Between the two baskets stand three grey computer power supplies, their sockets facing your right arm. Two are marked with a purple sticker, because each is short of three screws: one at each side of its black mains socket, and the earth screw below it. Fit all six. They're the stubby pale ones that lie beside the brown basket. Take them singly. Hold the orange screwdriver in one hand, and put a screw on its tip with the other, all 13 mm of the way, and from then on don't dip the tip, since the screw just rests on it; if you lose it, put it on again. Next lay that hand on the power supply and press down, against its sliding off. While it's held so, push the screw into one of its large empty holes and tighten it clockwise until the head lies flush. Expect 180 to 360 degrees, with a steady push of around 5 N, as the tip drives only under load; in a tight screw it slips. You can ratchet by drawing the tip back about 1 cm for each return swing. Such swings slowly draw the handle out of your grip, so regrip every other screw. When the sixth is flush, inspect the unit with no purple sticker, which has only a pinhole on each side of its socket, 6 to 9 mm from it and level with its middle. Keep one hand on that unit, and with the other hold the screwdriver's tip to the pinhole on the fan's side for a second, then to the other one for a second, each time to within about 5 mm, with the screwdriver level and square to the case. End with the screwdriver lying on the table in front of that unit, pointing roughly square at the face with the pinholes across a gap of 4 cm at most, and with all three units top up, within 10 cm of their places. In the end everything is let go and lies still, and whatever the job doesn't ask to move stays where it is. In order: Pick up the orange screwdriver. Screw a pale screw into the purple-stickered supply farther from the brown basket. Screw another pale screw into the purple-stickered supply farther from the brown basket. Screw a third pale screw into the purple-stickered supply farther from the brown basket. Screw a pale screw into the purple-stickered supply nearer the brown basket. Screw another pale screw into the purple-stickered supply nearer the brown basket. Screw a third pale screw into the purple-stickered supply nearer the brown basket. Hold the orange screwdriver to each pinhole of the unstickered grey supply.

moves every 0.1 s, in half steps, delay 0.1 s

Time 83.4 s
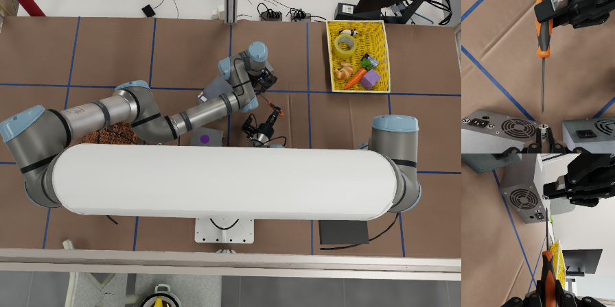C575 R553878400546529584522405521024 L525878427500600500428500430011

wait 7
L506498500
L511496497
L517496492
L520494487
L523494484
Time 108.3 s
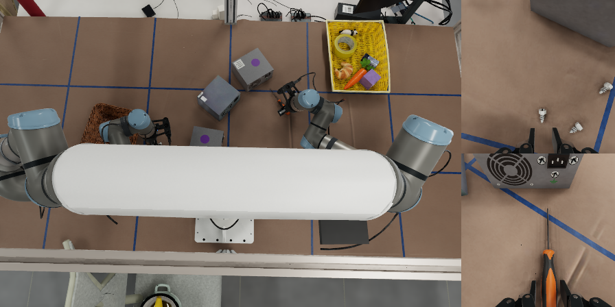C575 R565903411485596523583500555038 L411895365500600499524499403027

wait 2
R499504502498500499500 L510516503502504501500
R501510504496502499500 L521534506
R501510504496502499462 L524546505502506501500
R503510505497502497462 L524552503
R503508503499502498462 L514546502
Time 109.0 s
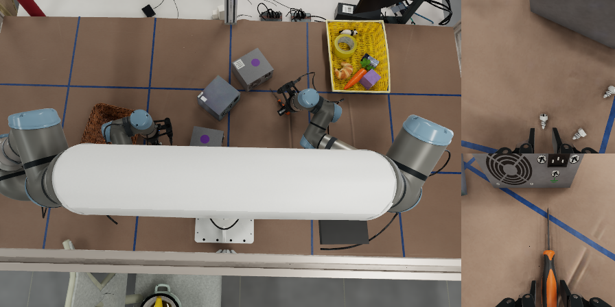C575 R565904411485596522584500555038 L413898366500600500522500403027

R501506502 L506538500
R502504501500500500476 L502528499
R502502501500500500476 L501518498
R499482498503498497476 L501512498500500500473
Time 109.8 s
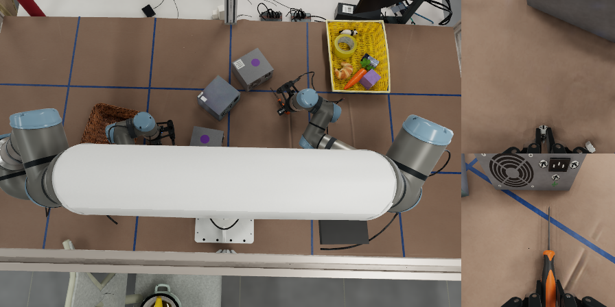C575 R564900410488596526582495557024 L414904366500600500521500402011

R459460446541472475490 L499502498500500500489
R456466443543472473490 L499502498500500500489
R455468441544470471490
R455468441544472471490 L506478500
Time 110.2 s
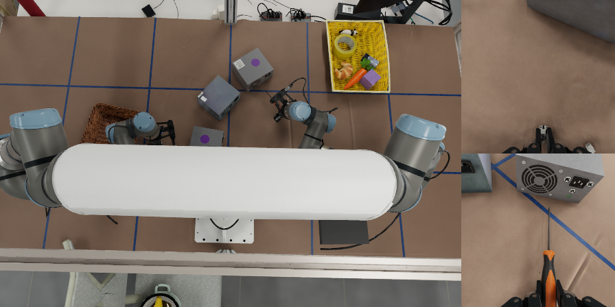C575 R560896405493592538575479563024 L415904366501600500521500402011

R457468441543472473490 L515454500499504502490
R457468441543472473490 L551424505499508502490
R456468443543470473490 L588400511500514500490
R456468443543470473490 L632388520500520500490
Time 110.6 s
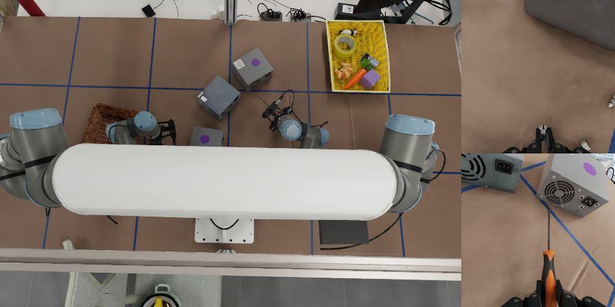C575 R554892398498584554564459565024 L417900366500600500520500402011

R454468443543470473490 L664384523500524500490
R454468443543472473490 L680384526500528500490
R455468441543472473490 L686388526500528500490
R455468441543472473490 L690402527500528500490
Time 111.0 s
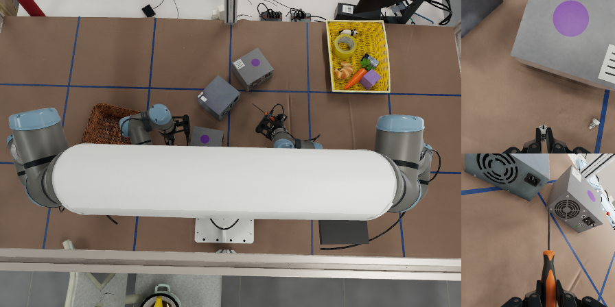C575 R549889391500573568550441563024 L435887368500600500511500401011

R457468441543472473490 L692416527500528500490
R457468441541472473490 L698444529500530500490
R457470441541472473490 L704468529500530500490
R457472441542472471490 L703486526500530500490
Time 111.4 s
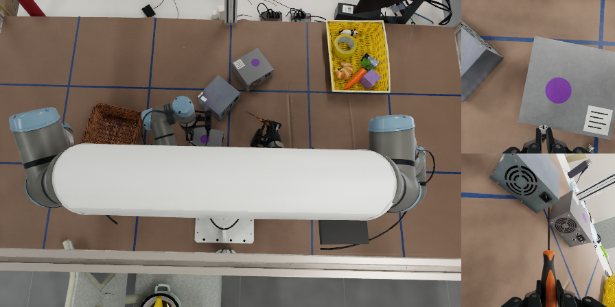C575 R544885384498560580536425556024 L458877372500600500499500400011

R455470441544472471490 L699498525500530500490
R455470441543472473490 L675502522500526500490
R455470441543472473490 L653504520500522500490
R463474448541474475490 L613504512500514500490
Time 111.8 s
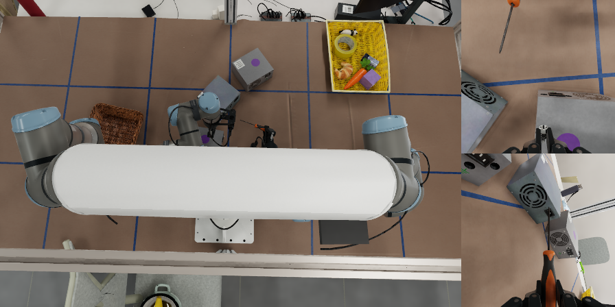C575 R538881378494545589520413545024 L482877375500600500487500401011

R470476454536476475490 L582504505500508500490
R477484466526482483490 L552502499
R482488476515490490490 L533502495
R489494486508494494490 L518500495
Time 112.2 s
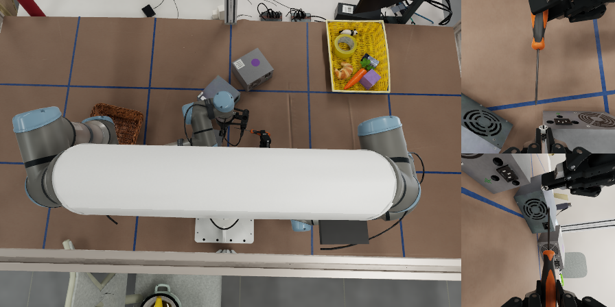C575 R534878372488531594507405532024 L494877376500600500482500402011

R494498492 L509500497
R497500495 L504498499
R499500498
hold
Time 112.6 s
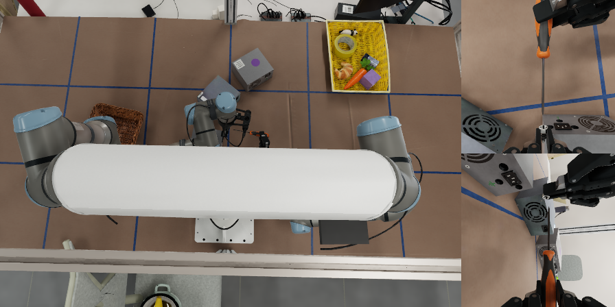C575 R533878371488529595505405530024 L495878376500600500482500402011

hold
hold
hold
L504496499
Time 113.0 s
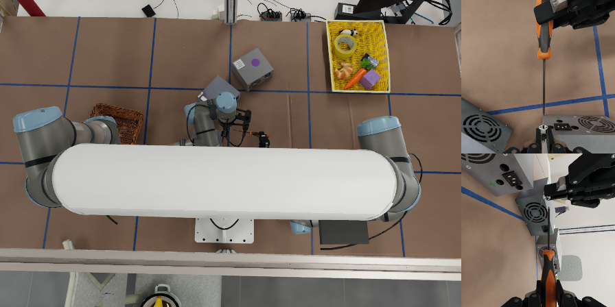C575 R533878371488529595505405530024 L495877376500600500482500402011

L511492499501500502490
L518492497
L522494496
L524498495
L526500495
